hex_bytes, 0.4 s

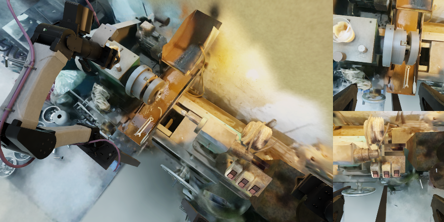R 390 507 -37, 28 88 37, 80 0 -60, 90. L -210 550 417, 25 86 44, 87 1 -50, 62. Camera 819, 0 94 35, 100 0 0

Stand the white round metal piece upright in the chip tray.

8008008008008008000006DC407C10A2691D51F4F3
